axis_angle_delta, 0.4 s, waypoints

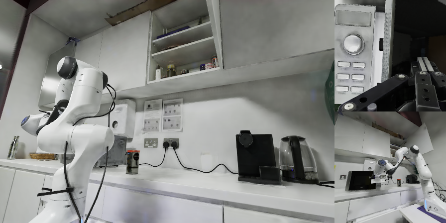R 320 549 528, 90 11 -42, -12 99 -2, 0. Camera -373 -580 529, 85 47 25, 48 -88 3

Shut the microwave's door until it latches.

position: 5.8 -1.5 0.0; rotation: 0.45 -0.27 0.85 2.4; gripper: 0.0
